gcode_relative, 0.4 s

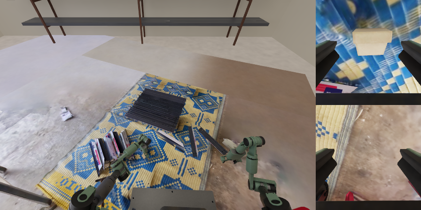R 414 -457 309, 1 0 -100, -2 -100 0, 75. L 579 254 45, 0 -1 -100, -77 -64 1, 74. Camera -43 76 1418, 70 3 -72, 4 -100 -1

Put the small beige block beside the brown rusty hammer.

T2 G91 G1 X0.6 Y0.0 Z-23.5 A0.3 B0.1 C0.7 S72.8
